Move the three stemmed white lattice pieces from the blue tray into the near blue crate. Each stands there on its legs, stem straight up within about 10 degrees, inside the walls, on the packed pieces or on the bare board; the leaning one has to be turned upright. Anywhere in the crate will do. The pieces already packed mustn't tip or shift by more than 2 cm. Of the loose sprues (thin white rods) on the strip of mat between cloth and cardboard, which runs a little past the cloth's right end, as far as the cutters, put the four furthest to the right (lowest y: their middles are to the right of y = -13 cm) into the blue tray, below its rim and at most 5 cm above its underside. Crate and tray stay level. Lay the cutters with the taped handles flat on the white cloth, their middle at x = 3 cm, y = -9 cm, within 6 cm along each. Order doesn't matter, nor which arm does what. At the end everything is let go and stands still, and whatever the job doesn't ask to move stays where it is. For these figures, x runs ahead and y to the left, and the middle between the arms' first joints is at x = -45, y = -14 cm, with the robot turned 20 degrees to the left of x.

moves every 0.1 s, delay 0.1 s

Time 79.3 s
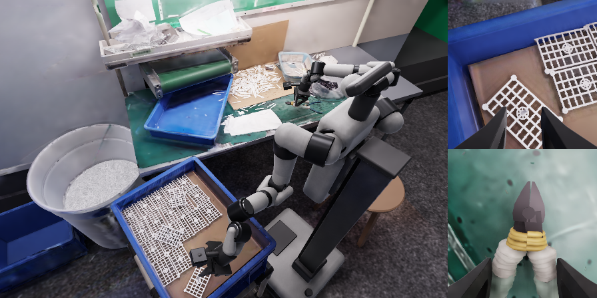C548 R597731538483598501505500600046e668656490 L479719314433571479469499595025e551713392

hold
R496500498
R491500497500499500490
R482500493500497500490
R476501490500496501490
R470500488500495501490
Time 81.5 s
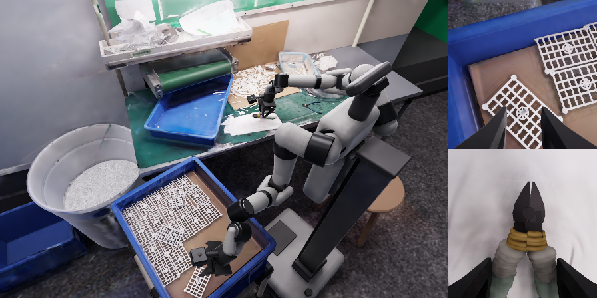C548 R548734517483598496480501598046e632667496 L479719314433571479469499595025e551713392

R488514497
R492510496
R496510498
R498512500
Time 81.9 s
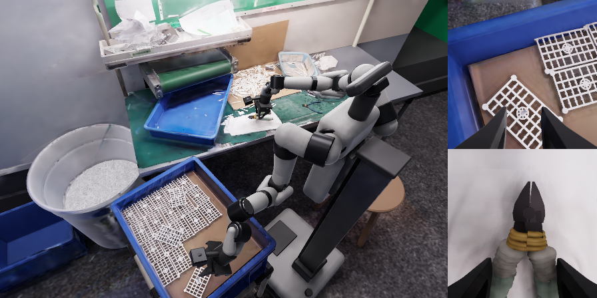C548 R544736516482598495479501598046e628669496 L479719314433571479469499595025e551713392

R498513500
R497512498
R497510499
R499510500
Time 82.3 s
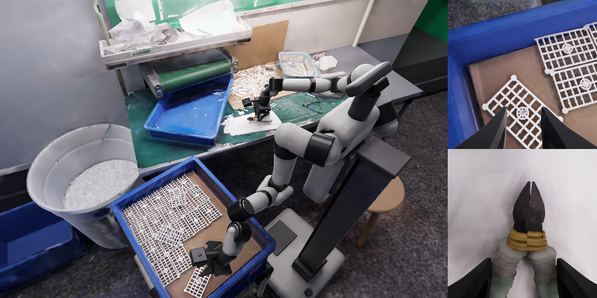C548 R543739516483598496480501598046e627671495 L479719314433571479469499595025e551713392

R500511501e499500500
R501509501e499498500
R502507499501500500525
R501504500501500500525
